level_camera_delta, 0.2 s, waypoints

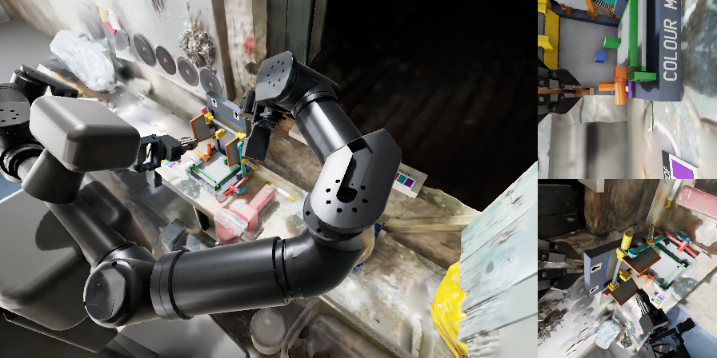R -56 488 631, -34 68 65, -91 -42 -5, 7. L -262 693 737, 61 39 69, -75 1 66, 5. Camera 824, 0 77 64, 100 0 0

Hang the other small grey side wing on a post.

R500499501500500500499 L500506500500500501495
